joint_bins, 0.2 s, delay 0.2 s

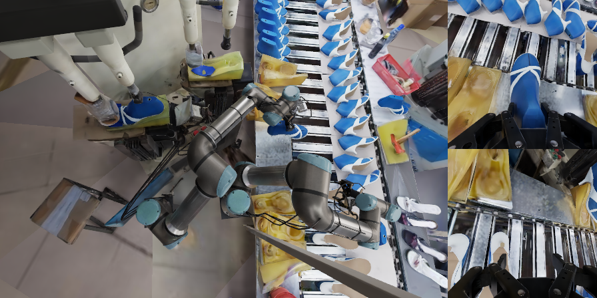R joints -21 -62 91 -94 -71 -23, 19 -786 165, 45 25 -86, 89 -9 44, 87. L joints -139 -139 -46 -79 75 -143, 399 -552 240, -13 -24 -96, -99 -4 14, 55. Camera -25 -84 1347, 27 -8 -96, -10 -99 5

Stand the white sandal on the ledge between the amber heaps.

135 132 136 103 112 143 255 128 124 126 135 134 133 44
